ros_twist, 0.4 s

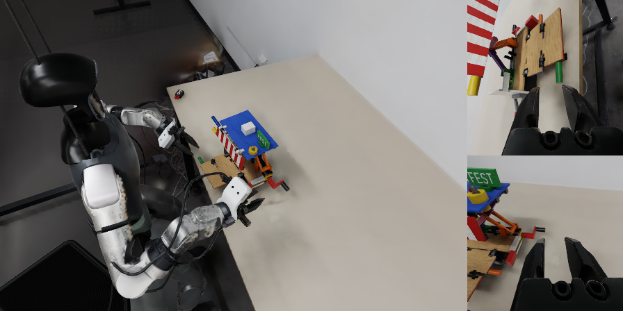R 330 -217 162, 93 21 -29, 22 -97 1, 22. L 245 77 74, 58 -63 -52, -70 -7 -71, 26. Camera 117 -545 792, 26 58 -77, 92 -40 0

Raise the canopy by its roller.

right_twist: {linear: {x: 0.000, y: 0.000, z: 0.000}, angular: {x: 0.00, y: 0.00, z: 0.00}}
right_gripper: {position: 0.023}
left_twist: {linear: {x: 0.055, y: 0.039, z: 0.088}, angular: {x: 0.12, y: -0.61, z: 0.11}}
left_gripper: {position: 0.027}
